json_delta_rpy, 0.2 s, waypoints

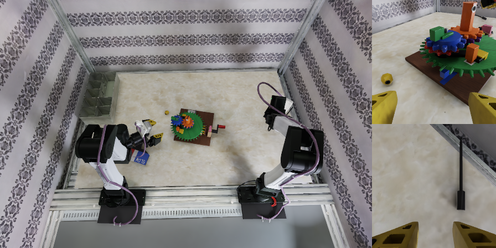R 369 -437 76, 55 -44 -71, -63 -77 -1, 30. L 300 156 86, 53 -83 -18, -85 -53 -3, 65. Camera -177 22 957, 50 0 -87, -2 -100 -1

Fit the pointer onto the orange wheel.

{"right": {"position": {"x": -11.6, "y": -13.2, "z": -20.7}, "rotation": {"roll": 1.0, "pitch": 1.6, "yaw": -2.0}, "grip": 0.31}}
